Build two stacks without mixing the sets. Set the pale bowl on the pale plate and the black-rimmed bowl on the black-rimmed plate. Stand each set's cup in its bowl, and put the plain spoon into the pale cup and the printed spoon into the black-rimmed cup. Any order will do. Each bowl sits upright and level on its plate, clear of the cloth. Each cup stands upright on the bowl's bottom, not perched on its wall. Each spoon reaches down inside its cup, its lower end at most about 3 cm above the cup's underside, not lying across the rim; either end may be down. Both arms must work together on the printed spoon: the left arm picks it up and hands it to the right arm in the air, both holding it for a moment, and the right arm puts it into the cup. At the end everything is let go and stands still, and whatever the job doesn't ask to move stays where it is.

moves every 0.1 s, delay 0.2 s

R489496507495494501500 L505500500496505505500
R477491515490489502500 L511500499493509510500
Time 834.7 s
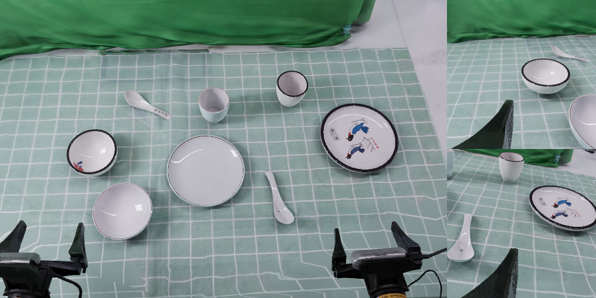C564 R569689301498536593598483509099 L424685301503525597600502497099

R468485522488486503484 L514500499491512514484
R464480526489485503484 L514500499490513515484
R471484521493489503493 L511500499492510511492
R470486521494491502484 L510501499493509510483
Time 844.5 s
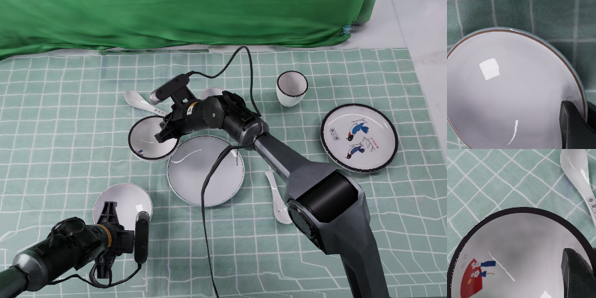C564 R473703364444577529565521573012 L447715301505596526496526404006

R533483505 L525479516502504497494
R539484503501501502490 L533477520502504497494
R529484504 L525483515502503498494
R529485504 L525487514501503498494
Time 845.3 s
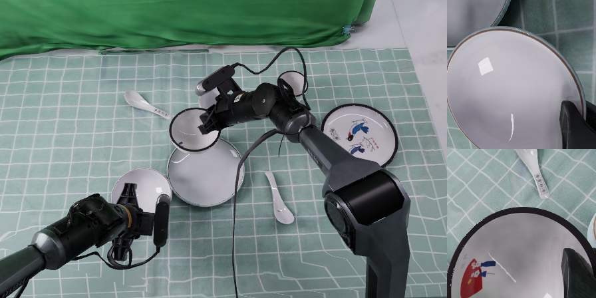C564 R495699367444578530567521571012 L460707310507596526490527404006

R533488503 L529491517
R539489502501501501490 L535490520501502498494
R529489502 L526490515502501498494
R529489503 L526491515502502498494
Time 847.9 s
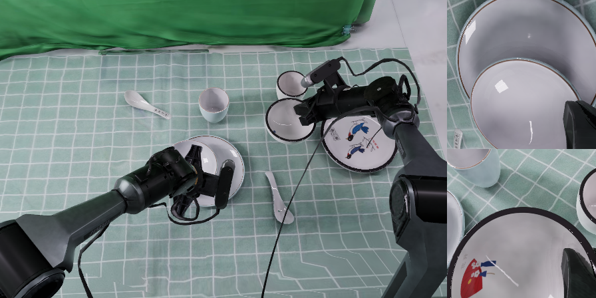C564 R547700374448577538573517566012 L486706328510596527475529408004

R528497501502501503490 L487488497501506503500
R528497502502501503490 L487488497501506503512
R531497502502500503490 L486488496501507503512
R537496502503500503490 L484487496502508503506
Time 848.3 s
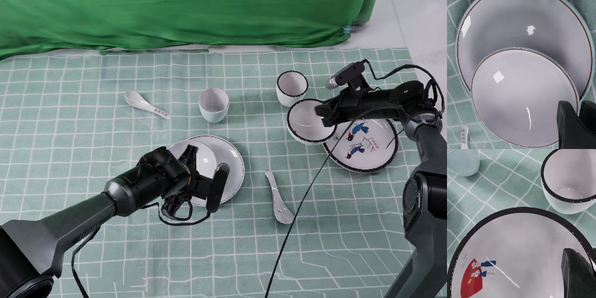C564 R559701374448576540574517565012 L483703327509596527467529410017

R529494503503501502490 L487489496502506502500
R529494503504501503490 L487489496502506503513
R531495502504501503490 L487489496501507503513
R535495502504500503490 L485488497501508503506
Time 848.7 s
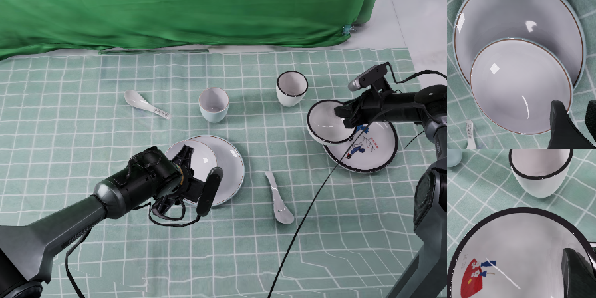C564 R571702374448574542575517564012 L480701326509596528460529413030

R528495502503500503490 L488490497501506503500
R523495502503500503490 L492492497501503502500
R518496502503500503490 L495494497
R517496502503500503490 L496495498
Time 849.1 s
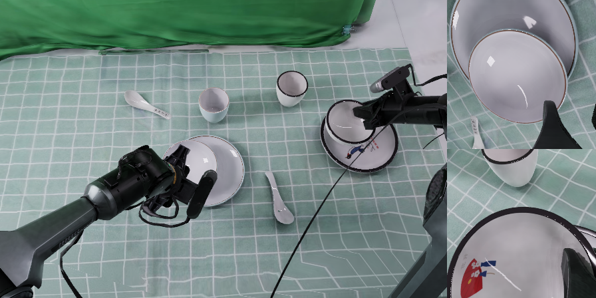C564 R582703375448573544576516563012 L477699326508596528453528416035

R515496502503500502490 L496495498
R512495502503500502490 L496495498
R509494502503500502490 L496495498
R507494502502500503490 L497494498
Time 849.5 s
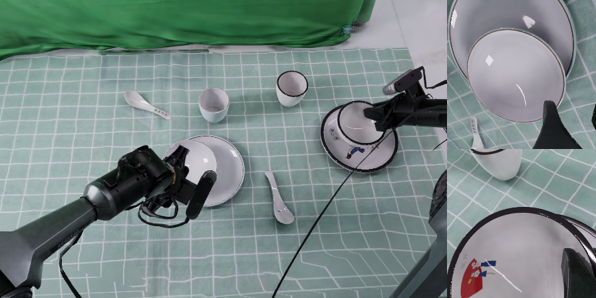C564 R588704375448572546577515563012 L477699326507596528453528416035

R506494502502500503490 L498495499
R506494502502500503490 L498496499
R507494502503499502490 L498496499
R504494502502499502490 L498496500
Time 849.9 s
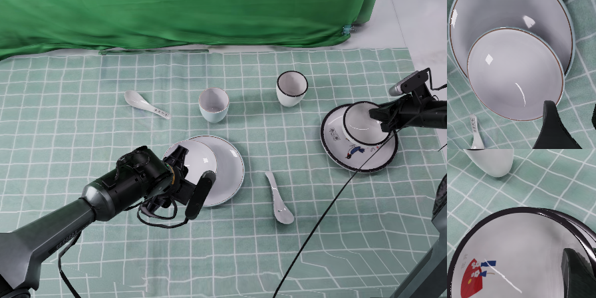C564 R591705375448571547577516562012 L476699326507596528453528416035

R501493502502499502490 L498496499
R498492502 L498496499
R498493502 L498496500
R498493502 L498497500
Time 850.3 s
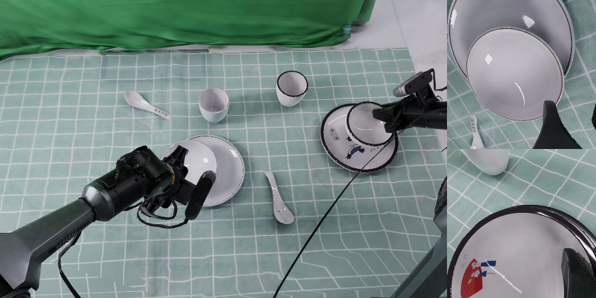C564 R592705375448571547577515562012 L476699326508596528453528416035

R498493502 L498497499
R498492502 L498497499
R498492502 L498497500
R498494501 L498497500
R499495501 L498497499
R499495501 L499497499
R499495501 L498497499
